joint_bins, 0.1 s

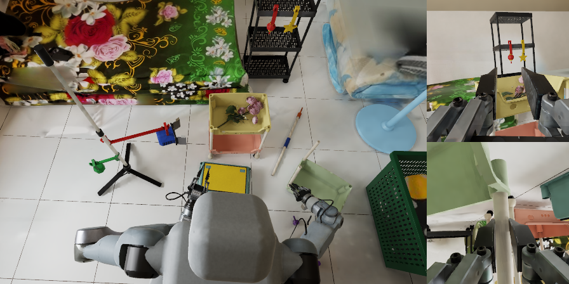R joints -66 78 70 69 160 -5 67, 436 -393 130, 72 43 -55, -51 86 1, 15. L joints 57 -42 47 -112 6 -27 -69, 375 72 456, 91 -27 33, -25 -96 -8, 25. Camera -48 40 1535, 45 1 -89, 6 -100 2

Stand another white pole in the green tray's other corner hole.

132 131 136 123 125 120 133 0 128 128 128 128 128 128 128 65
